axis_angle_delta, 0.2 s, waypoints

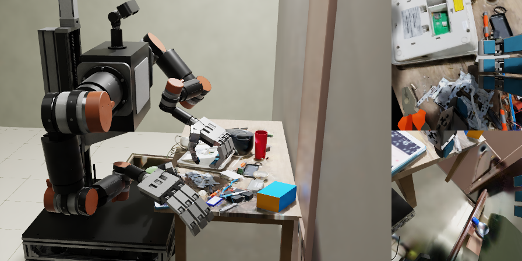R 300 -304 64, 33 27 -90, -30 94 16, 141, tips -101 -35 149, -163 -199 128, -135 -219 124, -105 -237 123. L 330 51 78, -22 22 -95, 97 14 -19, 37, tips -102 64 136, -98 114 135, -72 130 133, -43 140 125. Camera 477 -1714 864, -10 93 -34, 99 10 0

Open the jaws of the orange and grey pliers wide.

right position: 0.0 -7.9 1.1; rotation: -0.07 -0.69 -0.72 13.8; gripper: 14.1; thumb: -0.1 0.0 0.0; middle: 0.0 0.0 0.0; ring: 0.0 0.0 0.0
left position: 0.0 0.0 0.0; gripper: 4.0; thumb: 0.0 0.1 0.0; index: 0.0 0.0 0.0; middle: 0.0 0.0 0.0; ring: 0.0 -0.1 -0.1
